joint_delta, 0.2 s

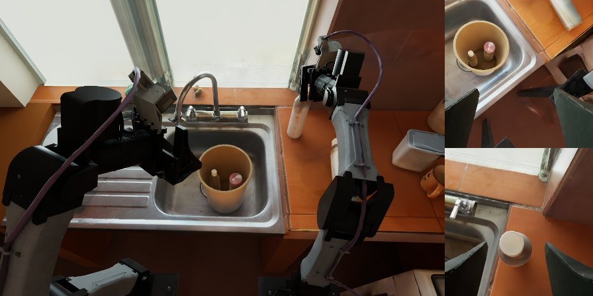R joints -9 108 107 -28 -18 -10, 538 -263 286, 87 18 -46, 20 -98 0, 64. L joints -25 70 110 -73 19 -5, 203 70 421, 58 -63 -51, -60 -76 25, 84. Camera -81 -29 872, 55 4 -83, 4 -100 -2

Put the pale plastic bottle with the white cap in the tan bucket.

R506504489515500500501 L500500500500500500501
